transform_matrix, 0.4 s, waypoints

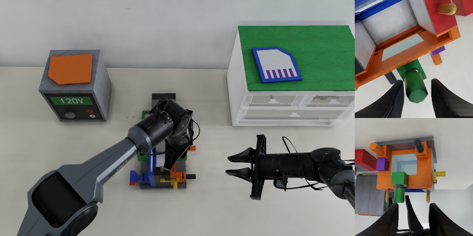R 274 -138 162, 19 81 -56, -97 22 -1, 30. L 333 -5 144, 13 -11 -98, 93 -34 16, 28. Camera 4 4 865, 51 0 -86, 1 -100 0
right matrix: -0.114 -0.975 0.191 0.274 -0.549 0.222 0.806 -0.138 -0.828 -0.013 -0.560 0.162; gripper: 0.030
left matrix: 0.352 0.927 0.131 0.333 0.934 -0.338 -0.115 -0.005 -0.062 0.162 -0.985 0.144; gripper: 0.028

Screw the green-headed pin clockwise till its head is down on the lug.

right matrix: -0.114 -0.975 0.192 0.274 -0.548 0.223 0.806 -0.138 -0.828 -0.013 -0.560 0.162; gripper: 0.029
left gripper: 0.017
